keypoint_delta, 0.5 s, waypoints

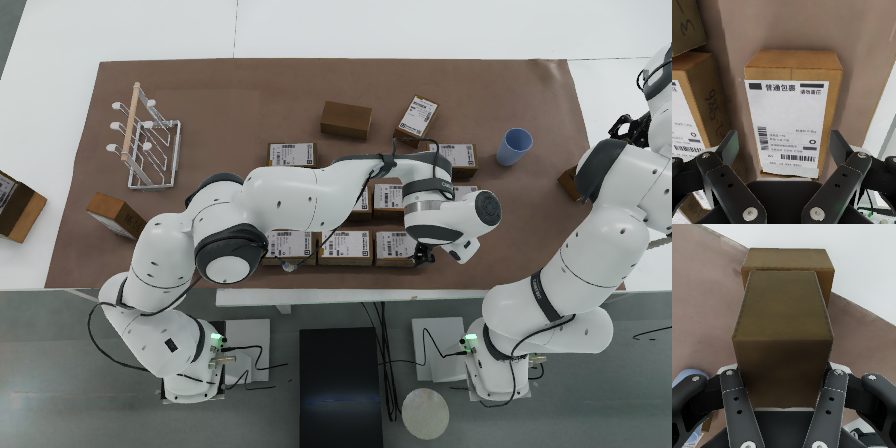R 753 1019 603, -30 94 -16, 47 0 -88, 55. L 185 1060 371, -29 95 13, -3 13 -99, 88. Camera 1135, -1 93 37, 100 1 0

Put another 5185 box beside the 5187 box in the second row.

R453432489519500468477499538 L465463471510516572522453563
